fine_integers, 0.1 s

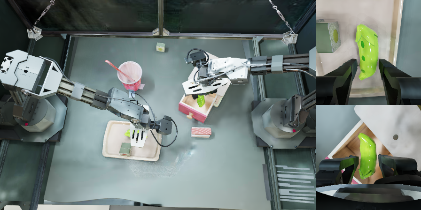R 78 -157 108, 11 4 -99, 31 -95 0, 33. L -53 68 32, 0 1 -100, 100 -7 0, 31. Camera -317 -21 955, 38 2 -92, 3 -100 -1
7781,-15744,10848,-30774,-4919,-1727,3253,-5350,6818,3168,-22935,-21348,-201,3131

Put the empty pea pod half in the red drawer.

7497,-15749,8147,-31031,-2785,-2190,0,-5340,6657,2362,-22855,-21527,-179,0
